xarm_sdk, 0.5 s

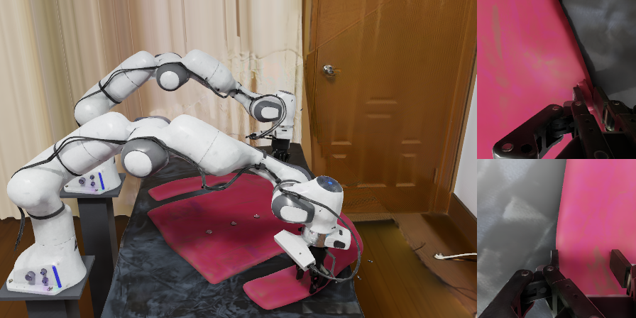R 722 -407 29, -10 10 -99, -50 86 14, 56. L 713 314 27, -11 -15 -98, 70 69 -18, 17. Camera 486 -1590 952, 3 91 -41, 100 -4 0
right.set_servo_cartesian([721.9, -406.7, 29.3, 172.0, -2.0, -149.5])
right.set_gripper_position(541)
left.set_servo_cartesian([713.1, 313.8, 27.0, -169.7, 1.8, 134.7])
left.set_gripper_position(161)

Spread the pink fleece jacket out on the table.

right.set_servo_cartesian([727.7, -411.6, 47.2, 171.0, -0.6, -148.4])
right.set_gripper_position(540)
left.set_servo_cartesian([713.3, 313.6, 27.0, -169.7, 1.8, 134.7])
left.set_gripper_position(0)
